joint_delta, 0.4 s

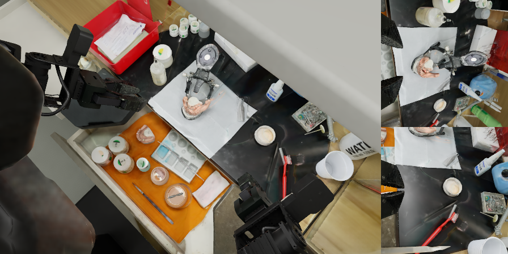R joints -59 -93 98 -141 -112 6 -33, 318 -225 115, 47 30 -83, -1 -94 -35, 5. L joints 35 6 12 -159 45 77 7, 289 117 131, 63 -41 -66, -19 -91 38, 47. Camera 151 -185 761, 25 23 -94, 69 -73 0

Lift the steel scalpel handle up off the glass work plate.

R532547533487580450325515 L500500500500500500500499
